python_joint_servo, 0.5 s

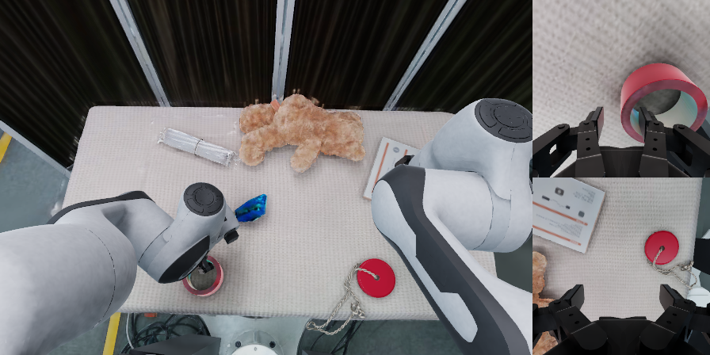R joints 6 -17 -5 -144 -2 127 41, 430 -238 260, 0 0 -100, -99 -11 0, 85. L joints -14 0 1 -162 19 149 -25, 302 200 59, -17 21 -96, -77 -64 0, 40. Camera 192 6 911, 38 4 -93, 13 -99 1
right.servo_j([0.112, -0.303, -0.080, -2.515, -0.026, 2.213, 0.719])
right.gripper.move(0.085)
left.servo_j([-0.247, 0.007, 0.024, -2.830, 0.330, 2.594, -0.438])
left.gripper.move(0.040)

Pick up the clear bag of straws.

left.servo_j([-0.256, -0.178, 0.145, -2.731, 0.194, 2.415, 0.001])
left.gripper.move(0.051)
